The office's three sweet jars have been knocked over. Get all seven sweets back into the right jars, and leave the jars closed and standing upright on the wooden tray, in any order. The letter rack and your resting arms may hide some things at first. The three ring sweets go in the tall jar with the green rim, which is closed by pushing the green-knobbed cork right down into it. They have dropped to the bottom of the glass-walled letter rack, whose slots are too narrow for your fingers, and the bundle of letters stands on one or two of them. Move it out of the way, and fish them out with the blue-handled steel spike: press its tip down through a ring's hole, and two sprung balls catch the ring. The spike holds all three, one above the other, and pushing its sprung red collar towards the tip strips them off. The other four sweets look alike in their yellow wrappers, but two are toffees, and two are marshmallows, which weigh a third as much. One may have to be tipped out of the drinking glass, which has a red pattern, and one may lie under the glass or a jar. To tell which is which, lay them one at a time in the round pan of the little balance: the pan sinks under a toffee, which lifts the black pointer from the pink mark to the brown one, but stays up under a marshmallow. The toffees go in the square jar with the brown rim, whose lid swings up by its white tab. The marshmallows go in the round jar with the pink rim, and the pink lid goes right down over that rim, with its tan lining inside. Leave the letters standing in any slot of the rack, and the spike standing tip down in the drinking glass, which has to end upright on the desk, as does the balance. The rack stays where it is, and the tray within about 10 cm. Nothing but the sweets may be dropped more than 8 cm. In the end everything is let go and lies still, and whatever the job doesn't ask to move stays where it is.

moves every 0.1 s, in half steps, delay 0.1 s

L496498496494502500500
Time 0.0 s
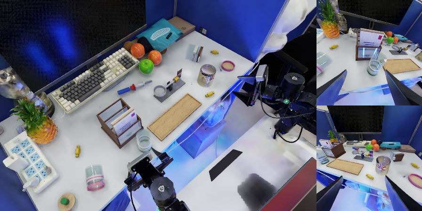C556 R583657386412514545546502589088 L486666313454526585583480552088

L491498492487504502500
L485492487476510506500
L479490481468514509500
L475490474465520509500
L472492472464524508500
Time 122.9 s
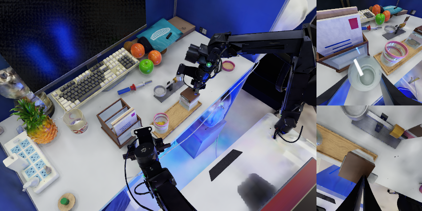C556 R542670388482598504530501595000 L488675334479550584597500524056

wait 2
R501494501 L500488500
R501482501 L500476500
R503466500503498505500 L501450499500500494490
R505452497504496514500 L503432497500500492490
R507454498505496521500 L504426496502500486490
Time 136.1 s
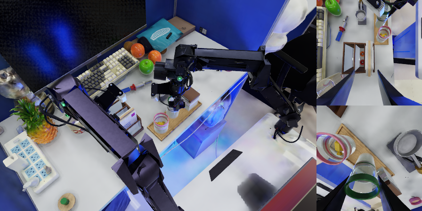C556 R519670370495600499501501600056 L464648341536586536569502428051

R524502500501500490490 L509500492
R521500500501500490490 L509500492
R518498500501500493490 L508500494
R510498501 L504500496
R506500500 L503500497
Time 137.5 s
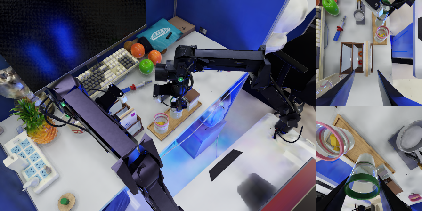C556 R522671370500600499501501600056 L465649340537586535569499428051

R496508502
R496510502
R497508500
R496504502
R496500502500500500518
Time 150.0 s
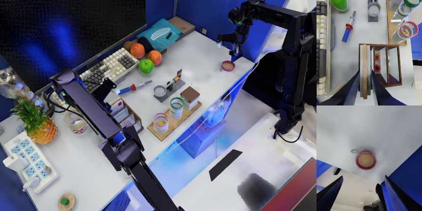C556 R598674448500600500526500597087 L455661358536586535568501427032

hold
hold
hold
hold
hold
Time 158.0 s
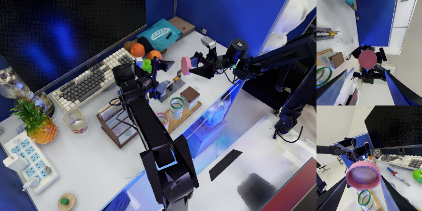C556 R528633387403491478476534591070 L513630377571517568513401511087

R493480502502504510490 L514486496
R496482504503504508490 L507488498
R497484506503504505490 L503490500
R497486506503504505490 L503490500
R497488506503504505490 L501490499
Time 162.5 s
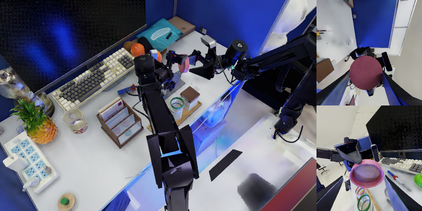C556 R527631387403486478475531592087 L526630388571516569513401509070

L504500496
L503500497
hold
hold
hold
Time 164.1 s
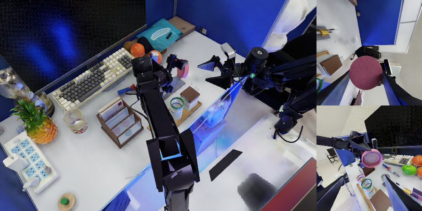C556 R543635380401494489488522597087 L524634383571526566526404510070

R515524471518516489500 L471542461498502547490
R516522474516514491500 L471542461498504547490
R513522477514514491500 L471540461498504547490
R510520480512514492460 L469542459498504547490
R512518481512512492460 L469540459498504547490
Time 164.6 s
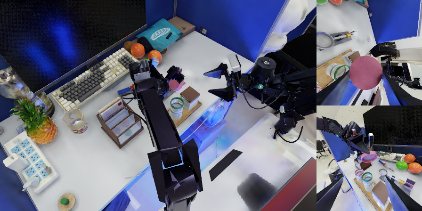C556 R547639372400501500500510599081 L518641374559550563558419509070

R510516482512510492471 L469544459498504547490
R509514484511510494490 L469544459498504547490
R507514490508508494500 L469542459498504547490
R504510496505506497500 L469540459497504545490
R501506496504504498500 L469540459497504545490
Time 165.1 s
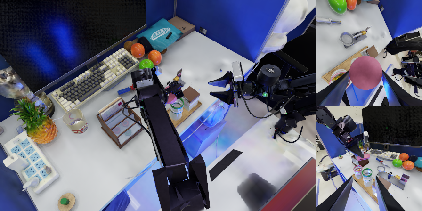C556 R549642368400505507507502600045 L512650365540568561583444507070

R501504496 L469540459496502547490
R501504496504502498500 L468540461497504548490
R501504496 L468538464498504547490
R500504497 L478522480500502530490
R501504499 L481522488496504529490
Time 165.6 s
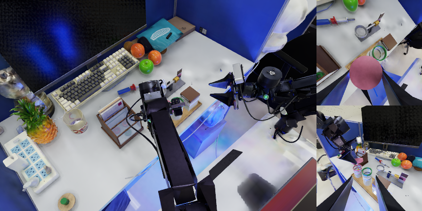C556 R550642367401506509510500600045 L507658355518579558597475505070

R501504499 L482528490493506532490
L487526488493506526490
R500502497501500499500 L488524495495504520490
L492522500497504516490
R499502499 L493522499495504514490
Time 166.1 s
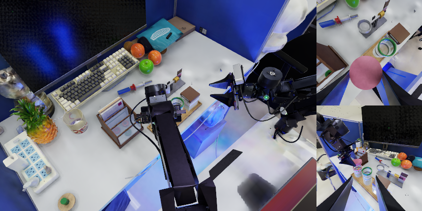C556 R550643367401506510510500600045 L506663353507583555600492500070

L493522499495504512490
L493520499495502509490
L494520500496500507490
L494520500497500506490
L496518499
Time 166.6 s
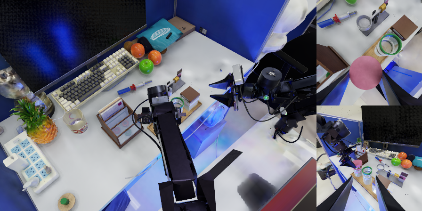C556 R550643367401507510510500600045 L505667353504585553600498497070

L494512500
L494508500
L494506500
L496506499
L494506497
L496506499
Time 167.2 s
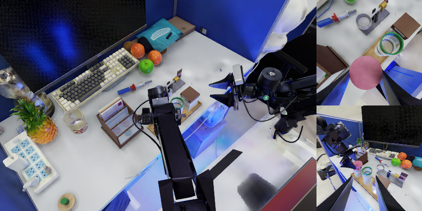C556 R550643367401507510510500600045 L505668353503585553600498497070

L496504499
L497504500
hold
hold
hold
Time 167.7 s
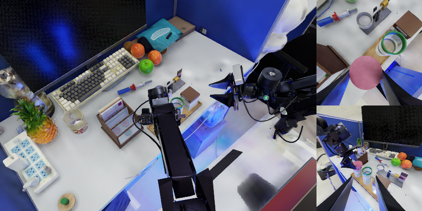C556 R550643367401507510510500600045 L505669353502585552600499497070

hold
L500502500
L499506501
L499508501501500501490
L499510501
L499510501
L500510503
L499512501
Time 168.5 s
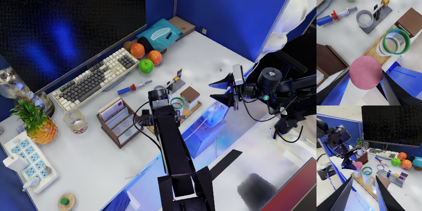C556 R550643367401507510510500600045 L505671353502585552600500497070

L500514500
L500512500
L500512500
L500514500
L500512500
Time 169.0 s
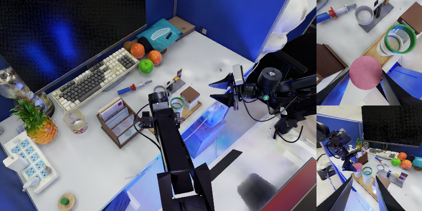C556 R550643367401507510510500600045 L505674353501585553600500497070

L500510497
L501510496
L500510494
L500510494
L500510494
L500510494
L500510494
L500510494
L500508494499500499518
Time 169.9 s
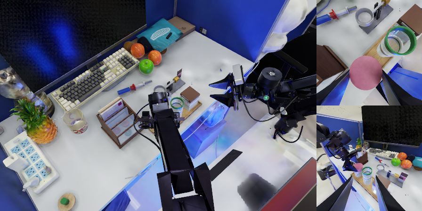C556 R550643367401507510510500600045 L505674354501584554600500497070

L500508494499500499518
L501506496497500500515
L501496501
L501494501
L501494501
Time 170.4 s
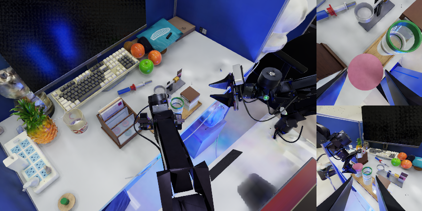C556 R550643367401507510510500600045 L505676353502585553600500497086

L501496501
L500496503
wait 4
L500490492
L499480486
L496460483498496496500
L492446482498490493500
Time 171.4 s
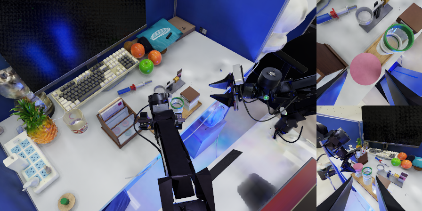C556 R550643367401507510510500600045 L505672352501584554600500497086

L486436498498480487500
L481436512495472482500
L477438523495466479500
L479442524493462478500
L477452525494460476500
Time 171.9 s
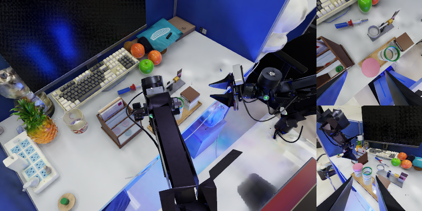C556 R550643367401507510510500600045 L500655355499584554598491516086

L473462527493460478500
L472484528493460478460
L472498528495460479460
L472506528497458479463
L472504531499458480482
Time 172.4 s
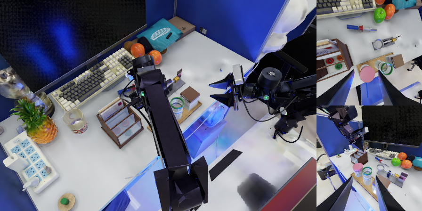C556 R550643367401507510510500600045 L493647364496586551586476545048

L471502533499458480493
L471504533497460479500
L470506530497458479500
L470506530497458479500
L472504531499458480500
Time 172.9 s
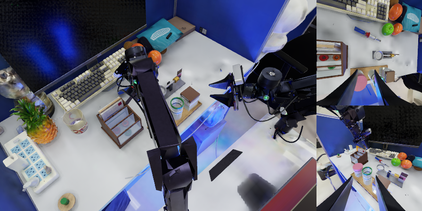C556 R550643367401507510510500600045 L486647372493586550563465569036

L470506530498460482500
L470506530496460480500
L470508530497458479500
L472508528497458479500
L470506530496458480500
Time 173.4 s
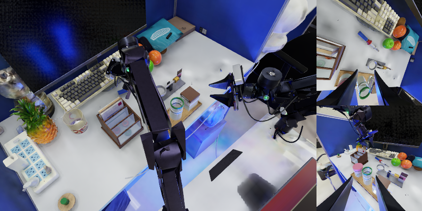C556 R550643367401507510510500600045 L479647381491587548533457584036

L469508529496458480500
L472514526496458480500
L472534526496458480500
L470554527496458480500
L472570526498462482500
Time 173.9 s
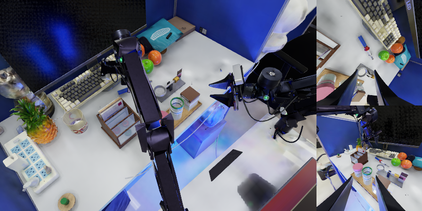C556 R550643367401507510510500600045 L473649390489589545499455589036

L474574523498466485500
L479562524502470489500
L480558522502474491500
L481548521501478493500
L482542517500482494500
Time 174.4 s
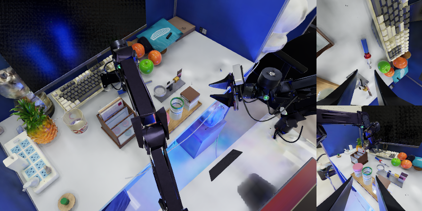C556 R550643367401507510510500600045 L468664395488590541474457586036

L486536509500484494500
L488526508501488496500
L489522506500490497500
L493522505498492496500
L493520505500492497500
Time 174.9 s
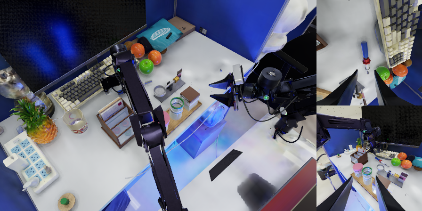C556 R550643367401507510510500600045 L466670397487590541464458583036

L492518503500492497500
L492520503499492499500
L492522503499492499500
L495516503
L496508502
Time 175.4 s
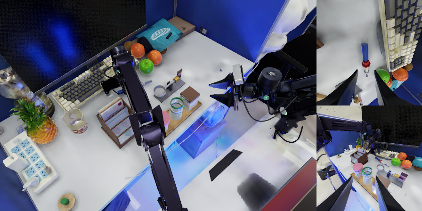C556 R550643367401507510510500600045 L465673398487591540459458581036

L497506497
L497506497
L497506497
L496504499
hold
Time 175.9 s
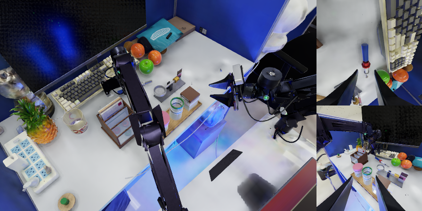C556 R550643367401507510510500600045 L465674398486591540459458581036

hold
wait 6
L497514503
L492528506
L485540511
L485542511
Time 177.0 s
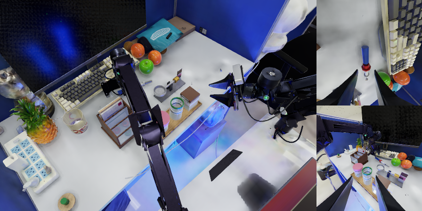C556 R550643367401507510510500600045 L463677399486591539458459581036

L489534512
L492526512
L495520512
L493514510
L495512509
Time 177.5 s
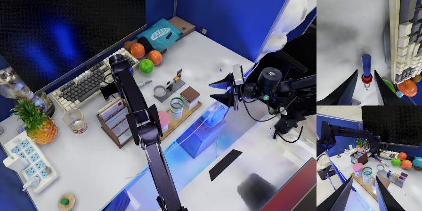C556 R550643367401507510510500600045 L461685400486591539457459581036

L499506507
L499506507
L498510509
L498512509
L499508507
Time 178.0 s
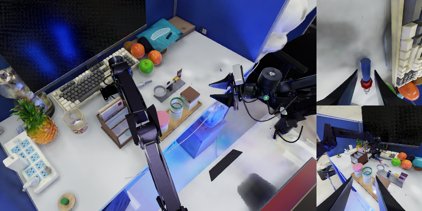C556 R550643367401507510510500600045 L460688401486591539457459581036

L500500506
L502498504
L502498504501502499464
L502498504501502499464
L503498503501502499478
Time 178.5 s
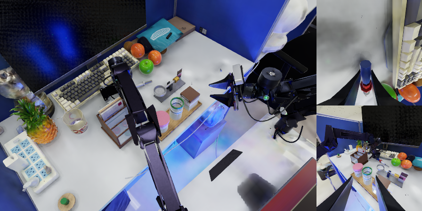C556 R550643367401507510510500600045 L459689402486591539457459580022

L504498501501502499479
L503498503501502499479
L503496503
L501496501
L501496501
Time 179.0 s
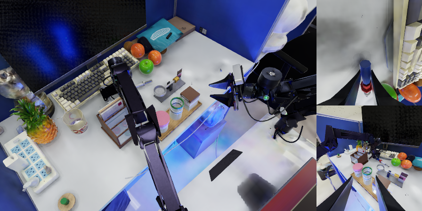C556 R550643367401507510510500600045 L459689402486591539458459581021

hold
L500496503
L500496503
L500496503
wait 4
L500488500
L500476500503500503490
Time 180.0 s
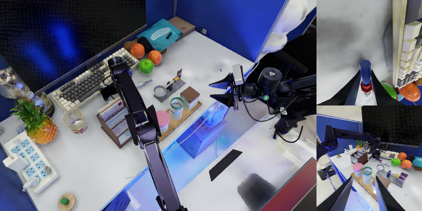C556 R550643367401507510510500600045 L459688402487591540458459581021

L501450499507500504490
L500424497513500506490
L496390502522500512490
L495376503525502514490
L496374502526502516490
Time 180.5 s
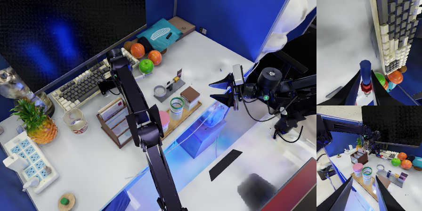C556 R550643367401507510510500600045 L460672402483586548460449576021

L497376500528502517490
L496374502528502517490
L495372503529502518490
L494374500527502518490
L493374499528502520490
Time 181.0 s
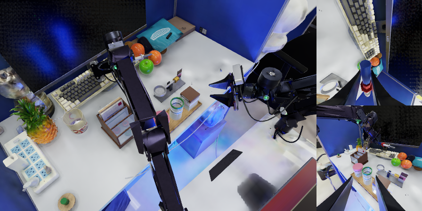C556 R550643367401507510510500600045 L460643402475571566469430564021

L494400489520504523490
L493422481513506528490
L492460466502510537490
L489484458495514541490
L488492454493514544490
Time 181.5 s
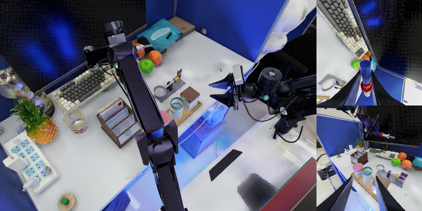C556 R550643367401507510510500600045 L460625397468559574488420559021

L486490455494514546490
L485488454494514546490
L485488454494514546490
L485488454493514547490
L486490455493514547490
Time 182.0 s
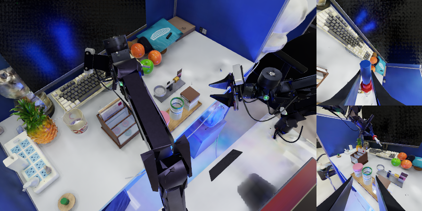C556 R550643367401507510510500600045 L460626385461553575522427564021

L486490455493514547490
L485490454494514546490
L485488454494514546490
L488488454493514547490
L489490455493514547490
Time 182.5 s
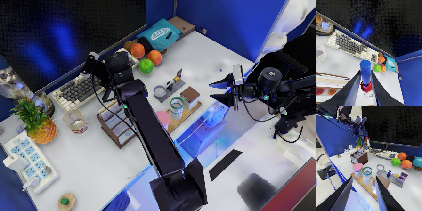C556 R550643367401507510510500600045 L459625373454545577553444564021

L489490455491514546490
L488490454494512546490
L490490454494512546490
L490488454496510547490
L491486457498506544490
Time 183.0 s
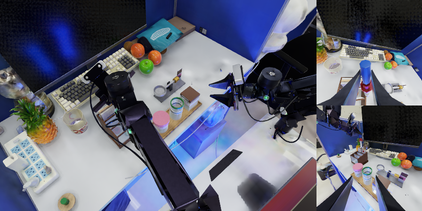C556 R550643367401507510510500600045 L458625360450535579574470560021

L491486471500504533490
L493486478502502528490
L495490479501502525490
L492492479501500523490
L491490484502500518490
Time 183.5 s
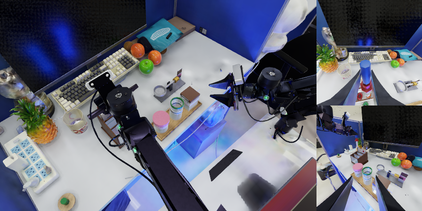C556 R550643367401507510510500600045 L458624353446525581581489557021

L494490486502500515490
L495492493501500511490
L494492492502500513490
L495494488502500513490
L495492488502500513490
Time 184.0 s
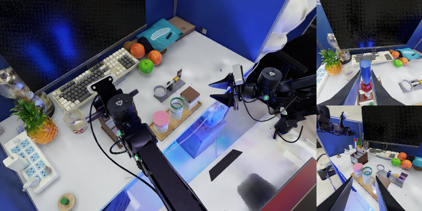C556 R550643367401507510510500600045 L457624350445520581582497557021

L494492495502500510490
L493494499502500507490
L494496500
L494496500
L496496502
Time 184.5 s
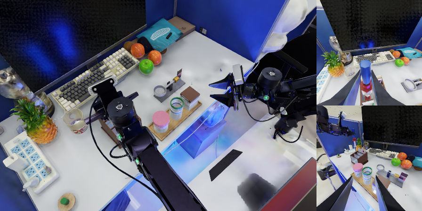C556 R550643367401507510510500600045 L457623348445518581583500556021

L496496502
hold
hold
hold
hold
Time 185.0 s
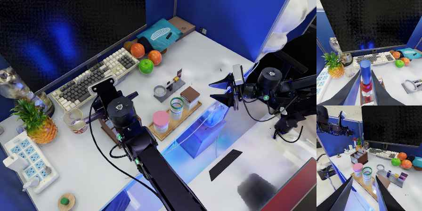C556 R550643367401507510510500600045 L457623349445517582583501556021

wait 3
L500508500501500501490
L500514500504500501490
L500524500506500503490
L501528501504500504490
L501536501
